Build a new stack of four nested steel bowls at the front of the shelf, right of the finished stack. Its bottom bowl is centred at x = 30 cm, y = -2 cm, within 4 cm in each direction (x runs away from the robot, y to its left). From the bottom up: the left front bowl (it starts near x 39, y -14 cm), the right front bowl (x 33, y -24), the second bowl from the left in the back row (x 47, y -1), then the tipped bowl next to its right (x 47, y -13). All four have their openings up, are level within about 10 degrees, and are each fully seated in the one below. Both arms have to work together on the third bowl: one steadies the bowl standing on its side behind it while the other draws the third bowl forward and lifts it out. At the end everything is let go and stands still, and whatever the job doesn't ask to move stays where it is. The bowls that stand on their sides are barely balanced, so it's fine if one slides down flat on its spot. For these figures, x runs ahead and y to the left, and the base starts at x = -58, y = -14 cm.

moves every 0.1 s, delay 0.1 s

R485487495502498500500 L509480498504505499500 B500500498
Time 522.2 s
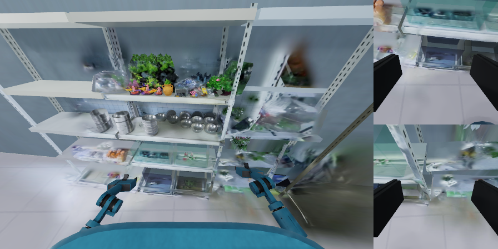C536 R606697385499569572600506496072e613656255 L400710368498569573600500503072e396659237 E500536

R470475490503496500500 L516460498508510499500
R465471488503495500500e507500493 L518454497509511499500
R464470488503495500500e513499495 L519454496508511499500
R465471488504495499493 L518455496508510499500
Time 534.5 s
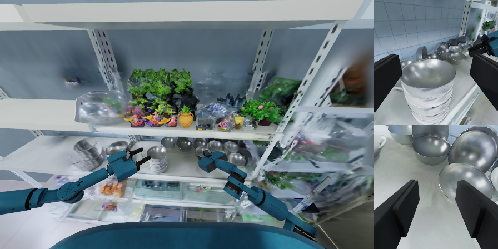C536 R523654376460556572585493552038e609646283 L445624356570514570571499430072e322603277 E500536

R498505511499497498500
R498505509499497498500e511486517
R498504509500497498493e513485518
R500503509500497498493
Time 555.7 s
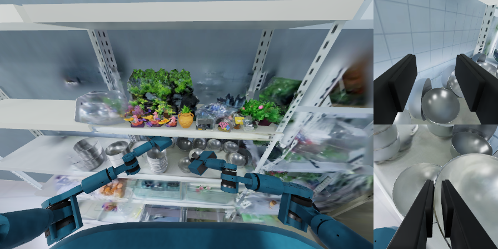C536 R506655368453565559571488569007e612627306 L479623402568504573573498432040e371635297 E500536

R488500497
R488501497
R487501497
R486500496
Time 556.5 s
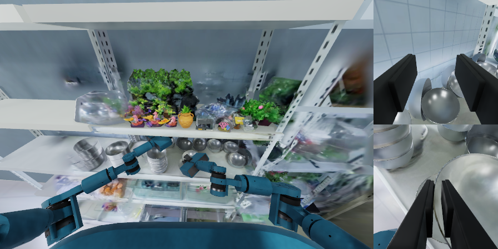C536 R494656365453565560571488569007e601628306 L479623402568504573573498432040e371635297 E500536

R489505497
R490507497
R493510498
R495512498
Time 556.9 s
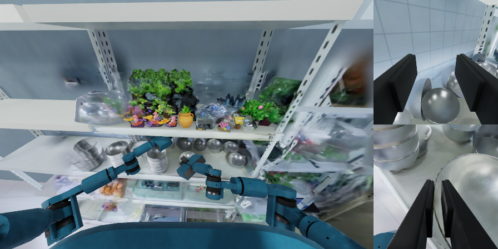C536 R491659364453565560571487569007e598629305 L479623402568504573573498432040e371635297 E500536

R497511498
R497510499
R498508500e496506494
R500506500e497505494
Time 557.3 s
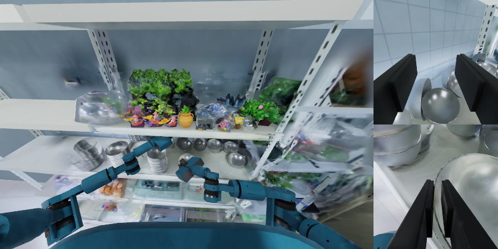C536 R489664364453565560571487569007e597631303 L479623402568504573573498432040e371635297 E500536

R500502499500500500521
R500500500500500499521
R500500500500500499513
hold
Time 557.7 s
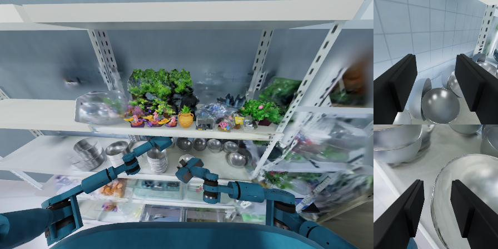C536 R489664364453565560571487569028e597632302 L479623402568504573573498432040e371635297 E500536

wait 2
R501489499
R503479497
R503474497
R502475497
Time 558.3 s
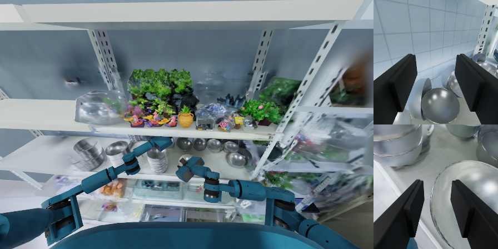C536 R490659363454565560571487569028e596631303 L479623402568504573573498432040e371635297 E500536

R501484498
R499495500
R500499500
hold
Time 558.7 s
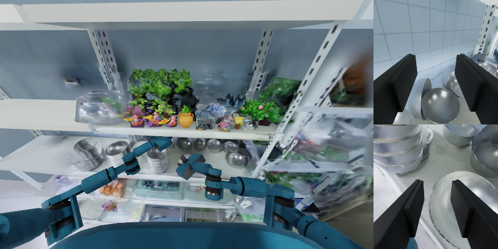C536 R490654362454565560571487569028e596629306 L479623402568504573573498432040e371634299 E500536

hold
R499500505 L501501506497502498500
R498500511 L503503511493504495500
R499499514500501501500 L503503513491504495500
R499499513 L503503513491503495500
R499500512 L503502513492504496500
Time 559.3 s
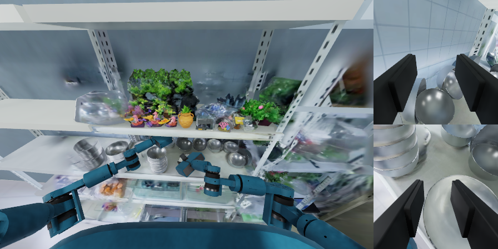C536 R490654367454565560572488569028e596627307 L481625407573507568568484429040e371629303 E500536

R499499513500501500500 L504502513491504496500
R499499513 L503502513491503496500
R499500513 L503502513492504495500
R499500513500501500500 L503502513492504495500
